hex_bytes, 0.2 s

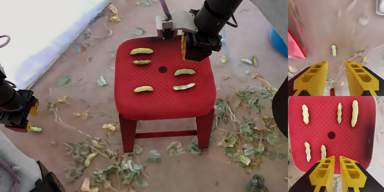R 74 434 393, -36 93 1, -4 -2 100, 11. L -375 628 338, 2 100 3, 15 -3 99, 39. Camera 687, -5 84 54, 100 6 0

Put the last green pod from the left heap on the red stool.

8007F080680580A7FAE758028028097F180080094A
